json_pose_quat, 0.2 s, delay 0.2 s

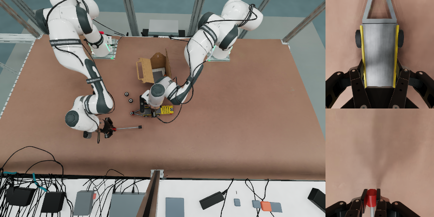R 703 -312 52, -2 13 -99, -99 -13 0, 20. L 555 -50 21, 0 -16 -99, -99 -10 2, 63. Camera 839 28 932, -32 0 -95, -2 100 1
{"right": {"position": [0.703, -0.312, 0.052], "rotation": [0.044, -0.750, 0.658, 0.051], "gripper": 0.020}, "left": {"position": [0.555, -0.050, 0.021], "rotation": [0.059, 0.741, -0.667, 0.053], "gripper": 0.063}}

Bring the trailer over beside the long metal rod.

{"right": {"gripper": 0.000}, "left": {"position": [0.559, -0.053, 0.016], "rotation": [0.061, 0.740, -0.667, 0.061], "gripper": 0.023}}
